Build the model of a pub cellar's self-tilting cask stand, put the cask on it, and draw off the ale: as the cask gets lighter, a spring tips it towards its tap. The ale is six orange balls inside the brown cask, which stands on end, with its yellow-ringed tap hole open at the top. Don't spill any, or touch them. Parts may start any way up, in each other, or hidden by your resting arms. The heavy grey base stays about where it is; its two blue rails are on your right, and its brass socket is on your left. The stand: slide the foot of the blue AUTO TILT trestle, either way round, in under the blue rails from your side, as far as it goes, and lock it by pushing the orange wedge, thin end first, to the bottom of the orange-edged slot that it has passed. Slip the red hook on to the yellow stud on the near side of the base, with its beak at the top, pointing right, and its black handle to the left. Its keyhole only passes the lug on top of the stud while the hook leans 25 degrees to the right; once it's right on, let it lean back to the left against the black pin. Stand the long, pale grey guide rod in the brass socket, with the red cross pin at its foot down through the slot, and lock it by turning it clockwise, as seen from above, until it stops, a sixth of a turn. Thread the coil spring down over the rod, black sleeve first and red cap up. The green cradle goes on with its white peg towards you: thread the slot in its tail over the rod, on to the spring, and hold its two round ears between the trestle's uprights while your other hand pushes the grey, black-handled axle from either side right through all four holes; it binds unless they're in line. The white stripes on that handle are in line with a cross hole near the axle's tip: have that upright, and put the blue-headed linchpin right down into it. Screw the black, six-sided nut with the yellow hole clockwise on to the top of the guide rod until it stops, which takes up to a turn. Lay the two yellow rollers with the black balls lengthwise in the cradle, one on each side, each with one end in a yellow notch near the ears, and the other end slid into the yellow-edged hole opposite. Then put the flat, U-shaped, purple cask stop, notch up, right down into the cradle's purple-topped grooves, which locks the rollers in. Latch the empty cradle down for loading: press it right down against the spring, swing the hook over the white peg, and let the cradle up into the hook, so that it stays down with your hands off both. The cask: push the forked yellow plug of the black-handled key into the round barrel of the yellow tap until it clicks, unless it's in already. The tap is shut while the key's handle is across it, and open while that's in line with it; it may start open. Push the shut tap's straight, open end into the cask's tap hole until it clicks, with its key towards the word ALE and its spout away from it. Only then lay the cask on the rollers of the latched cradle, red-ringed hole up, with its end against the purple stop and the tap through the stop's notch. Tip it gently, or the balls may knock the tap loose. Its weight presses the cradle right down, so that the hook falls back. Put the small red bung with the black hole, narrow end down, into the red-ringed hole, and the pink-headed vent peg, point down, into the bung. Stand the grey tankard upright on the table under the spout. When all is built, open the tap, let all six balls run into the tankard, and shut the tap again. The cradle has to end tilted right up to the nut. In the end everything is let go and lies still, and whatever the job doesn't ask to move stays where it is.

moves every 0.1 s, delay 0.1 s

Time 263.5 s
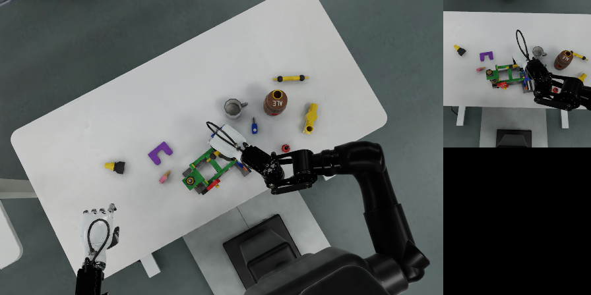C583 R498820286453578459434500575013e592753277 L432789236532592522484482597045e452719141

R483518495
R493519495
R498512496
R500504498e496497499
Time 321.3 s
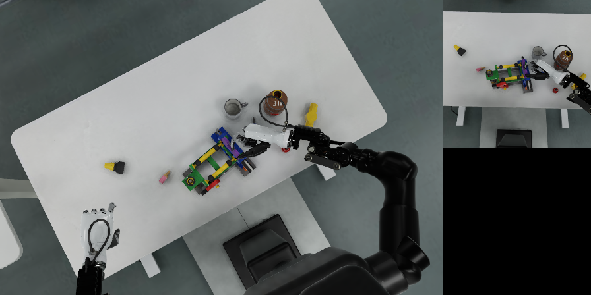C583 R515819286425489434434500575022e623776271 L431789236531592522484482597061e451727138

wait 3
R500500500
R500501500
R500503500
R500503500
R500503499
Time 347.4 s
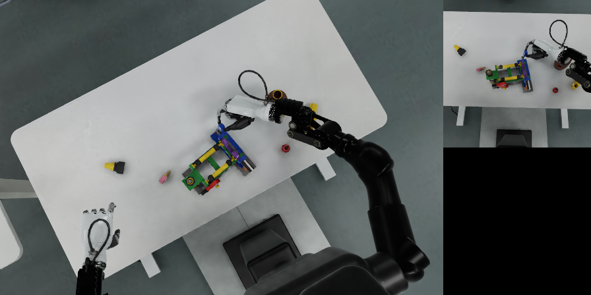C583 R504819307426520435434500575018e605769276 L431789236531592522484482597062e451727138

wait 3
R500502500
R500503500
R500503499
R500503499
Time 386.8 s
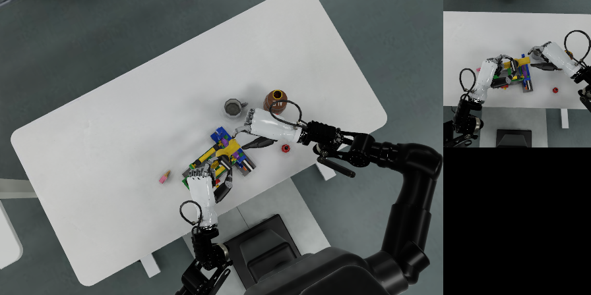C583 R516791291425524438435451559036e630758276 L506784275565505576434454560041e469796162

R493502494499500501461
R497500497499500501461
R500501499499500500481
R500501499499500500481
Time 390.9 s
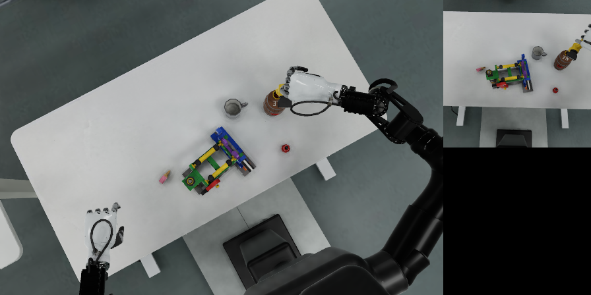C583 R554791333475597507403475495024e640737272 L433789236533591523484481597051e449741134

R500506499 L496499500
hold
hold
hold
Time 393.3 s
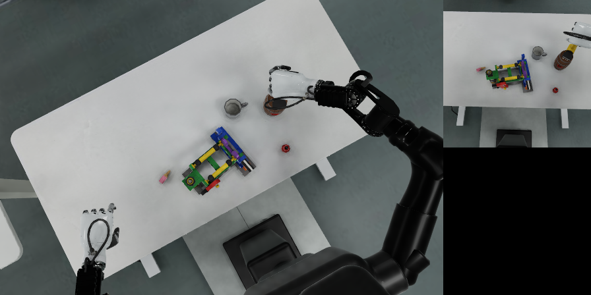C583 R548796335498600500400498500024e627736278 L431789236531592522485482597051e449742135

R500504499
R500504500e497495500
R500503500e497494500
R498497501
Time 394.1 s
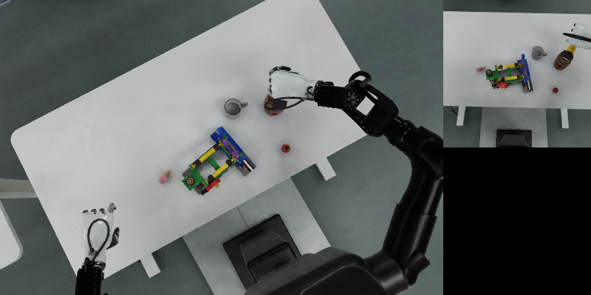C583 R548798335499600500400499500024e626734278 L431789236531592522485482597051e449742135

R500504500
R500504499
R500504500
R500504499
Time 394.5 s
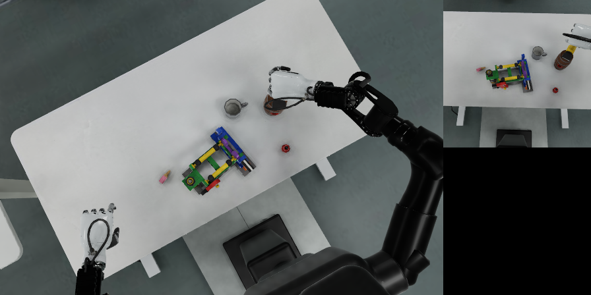C583 R548798335498600500400498500024e626735278 L431789236531592522485482597051e449742135

R501503499e497496500
R500500500
R500500500
hold
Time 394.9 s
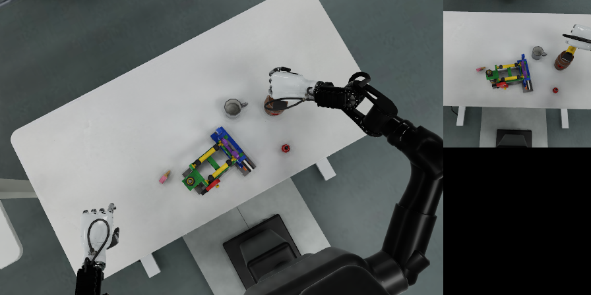C583 R548800335499600500400499500024e625734278 L431789236531592522485482597051e449742135

hold
hold
R500501500
R500502500
R500503500
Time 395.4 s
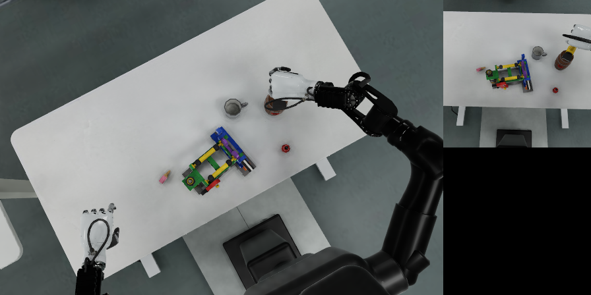C583 R548800335498600500400498500024e625734278 L431789236531592522485482597051e449742135

R501503500
R501504499
R500504499
R500504499
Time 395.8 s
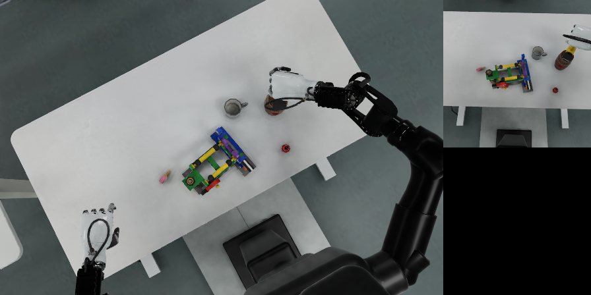C583 R549800335498600500400498500024e625734278 L431789236531592522485482597051e449742135

R500504499
R500504499
R500500500
hold
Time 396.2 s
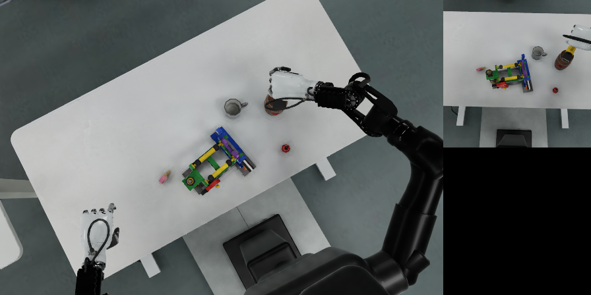C583 R548800335498600500400498500024e625734278 L431789236531592522485482597051e449742135

hold
hold
hold
R499501500
R500502500
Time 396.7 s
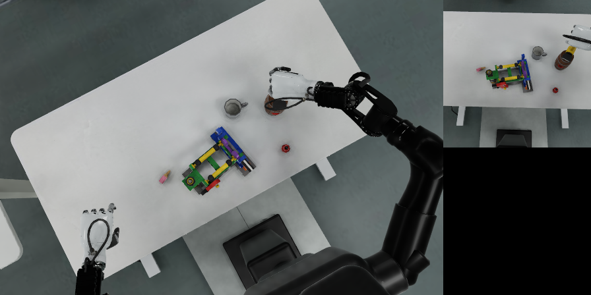C583 R548800335498600500400498500024e625734278 L431789236531592522485482597051e449742135

R500503500
R500503500
R501504499
R501505499
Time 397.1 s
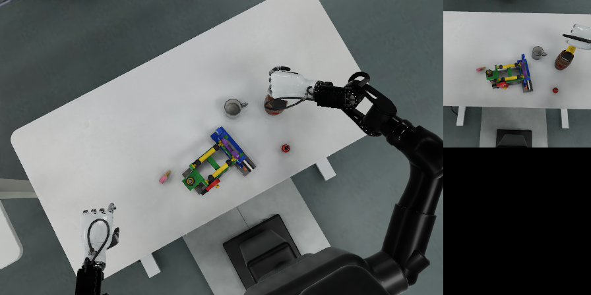C583 R548800335498600500400498500024e625734278 L431789236531592522485482597051e449742135

R501506499
R501506499
R500500500500500500490
hold
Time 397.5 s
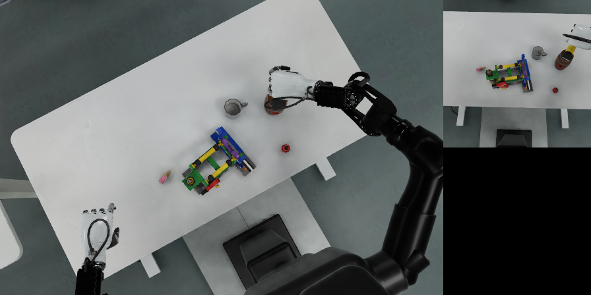C583 R548800336498600501400497500024e625735278 L431789236531592522485482597051e449742135

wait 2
R500498500
R500496500
R500496501
R500496501
R499497501
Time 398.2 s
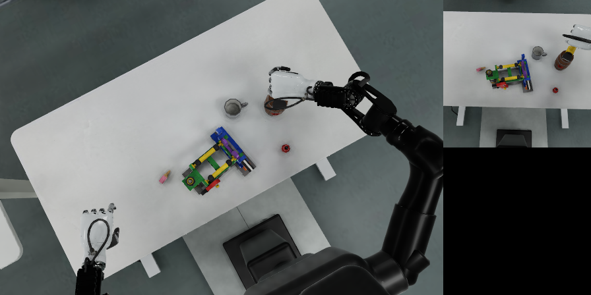C583 R548800335499600500400499500024e625734278 L431789236531592522485482597051e449742135

R499497502
R500497502
R500497502
R499497502
R499498501
hold
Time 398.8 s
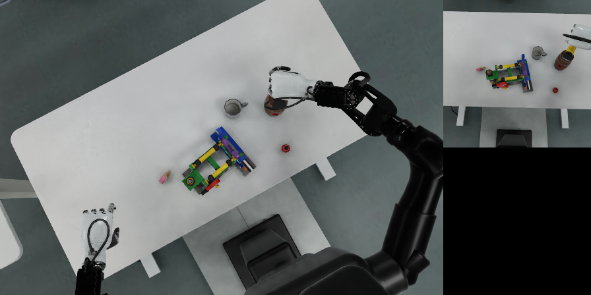C583 R548800335498600500400498500024e625734278 L431789236531592522485482597051e449742135

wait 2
R500502500
R500504500
R501505500
R501504500
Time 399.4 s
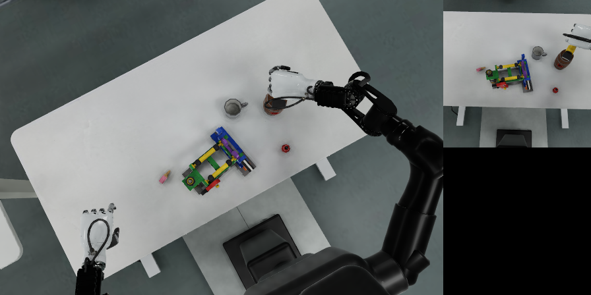C583 R548800336497600501400497500024e625734278 L431789236531592522485482597051e449742135

R500503499
R500503499
R501503499
R501503499
R501502499
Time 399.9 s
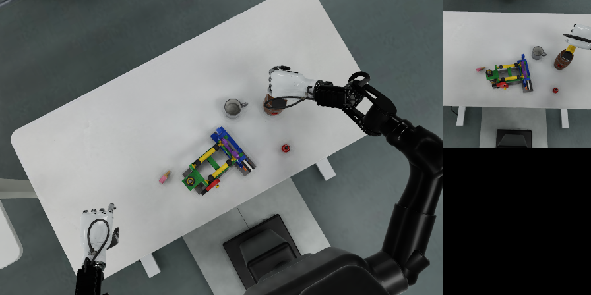C583 R548800336497600501400497500024e625735278 L431789236531592522485482597051e449742135

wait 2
R500501499500500500521
R500501500500500500521
R501501500500500500515
R501501500500500500505
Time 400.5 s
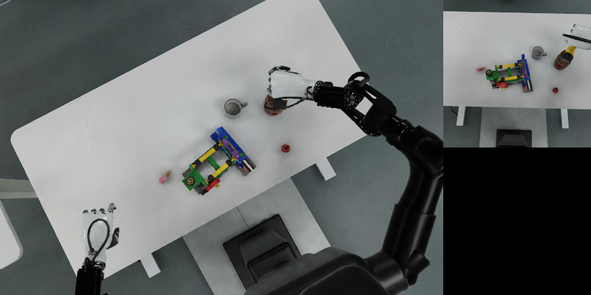C583 R548800336497600501400497500033e625735278 L431789236531592522485482597051e449742135

hold
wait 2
R502488500
R503476499
R502469500
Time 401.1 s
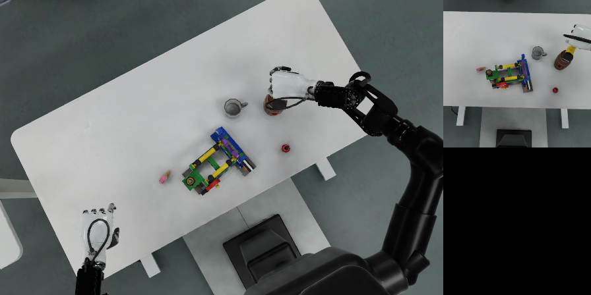C583 R549799335498600500400498500034e625734277 L431789236531592522485482597051e449742135

R502470500
R501481501
R499491501
R499498500
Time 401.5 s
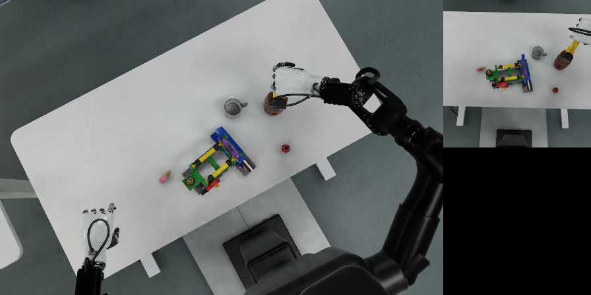C583 R550790335498600501400498500035e627730276 L431789236531592522485482597051e449742135

hold
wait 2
R499496492494503505540
R499493483488506510540
R501492473479510516527
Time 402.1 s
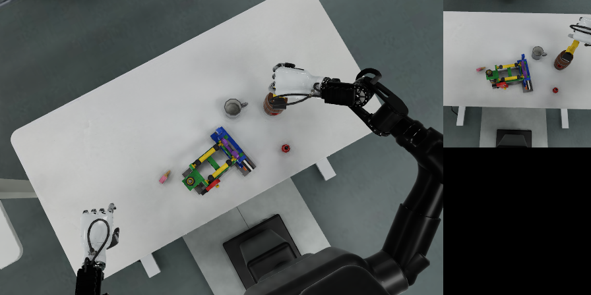C583 R548788332492600495400492503064e629730276 L431789236531592522485482597051e449742135

R500491465472514521513
R500494468469516521507
R497497472467517520500
R496500477465517518500
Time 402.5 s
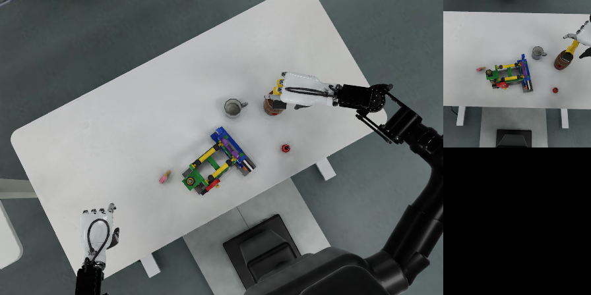C583 R546783319458582460410469531083e638733272 L431789236531592522485482597052e449742135

R496503479465517516500
R496504483464517514500
R496506484463516513500
R497508487463515512500
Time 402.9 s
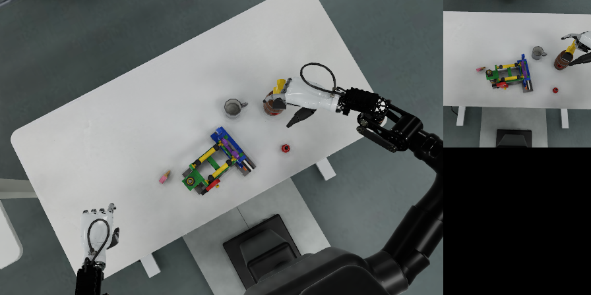C583 R542781311429539441431476568083e643737271 L431789236531592522485482597052e449742135

R498509487462514511500
R499511488462514510500
R499512488461513510500
R500513488460512509500
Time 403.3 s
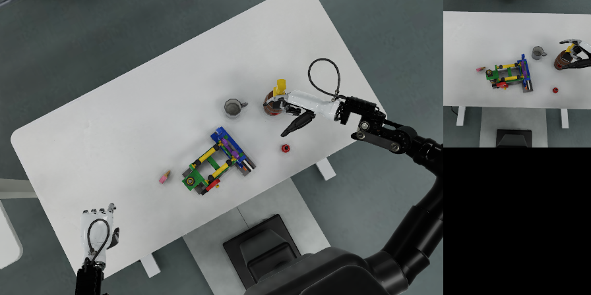C583 R541783306414492450449511586083e645741270 L431789236531592522485482597052e449742135

R499514488461511509500
R498513488461510510500
R498513488460509510500
R498513490460509511500
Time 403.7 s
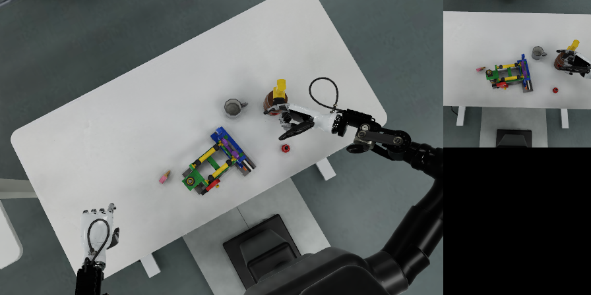C583 R540786302412457481458553574083e646745269 L431789236531592522485482597052e449742135

R498512490460508512500
R498512491460507513500
R498511494461508514500
R499511497461508514500
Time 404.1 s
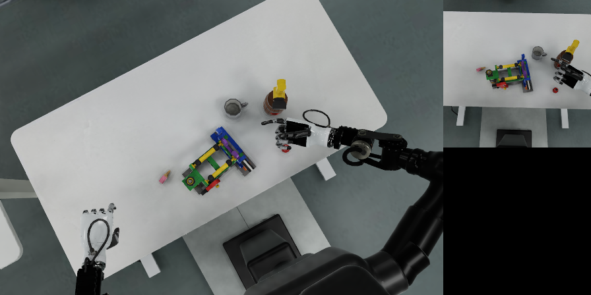C583 R540789300422442524453579539083e645751269 L431789236531592522485482597052e449742135

R500511498461507515500e495514501
R501511502463508517500
R501510505464509518500
R505515509463510519500
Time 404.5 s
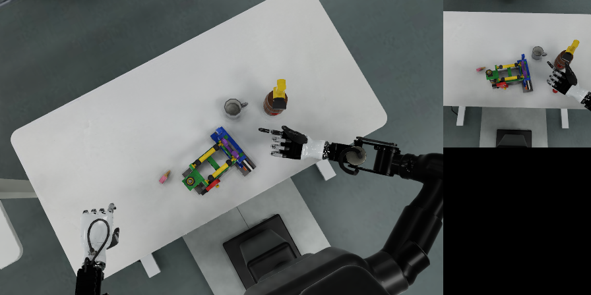C583 R540792301442451565435576500083e644758269 L431789236531592522485482597052e449742135

R507518512464511520500
R509523515465513520500
R510527516466514520500
R510535518467515521500
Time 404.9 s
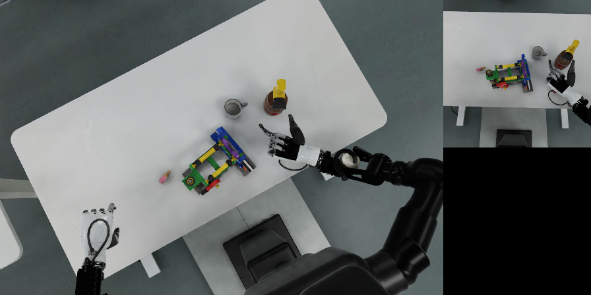C583 R544798309469480593414547481083e642768267 L431789236531592522485482597052e449742135

R510542519467516521500
R507548517470517519500
R503550515473516517500
R499540509480511513500
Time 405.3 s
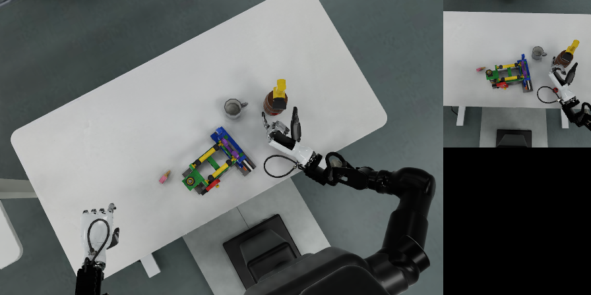C583 R549813320494519598401511492083e637782261 L431789236531592522485482597052e449742135

R498528504487508508500
R498514502493504504500e494515487
R498505498e499509491
R501507496
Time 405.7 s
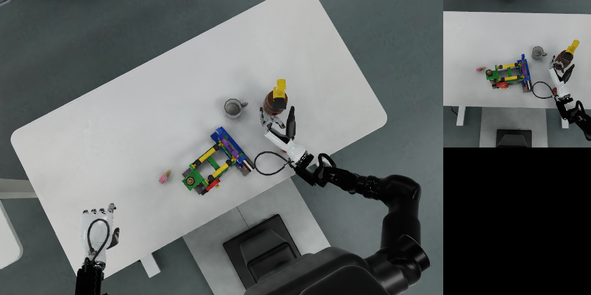C583 R548821323500533594400500500083e632790256 L431789236531592522485482597052e449742135

R500504498
R500502499
R500502499
hold
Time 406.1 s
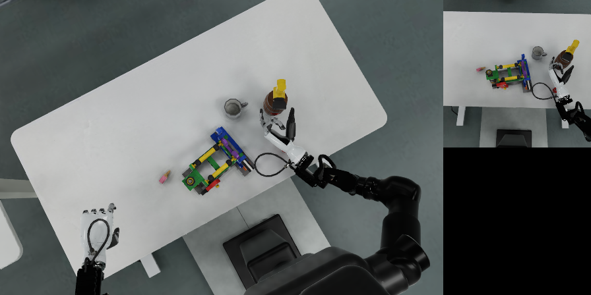C583 R548822322500534594400500500083e632791255 L431789236531592522485482597052e449742135

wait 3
R500507505
R501515510500499500500
R500516512
R499515512e487511493
